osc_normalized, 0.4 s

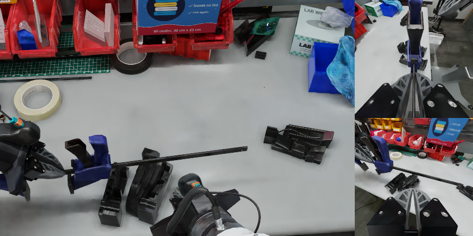R 469 -39 179, 75 28 -59, 36 -93 1, 0. L 537 178 145, 7 -64 -76, -99 -12 1, 5. Camera 90 -16 901, 60 -3 -80, -6 -100 0

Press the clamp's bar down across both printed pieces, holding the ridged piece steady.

[0.001, 0.184, -0.220, -0.004, 0.036, 0.067, 1.00, -0.002, 0.170, -0.116, -0.018, -0.013, 0.006, 1.00]
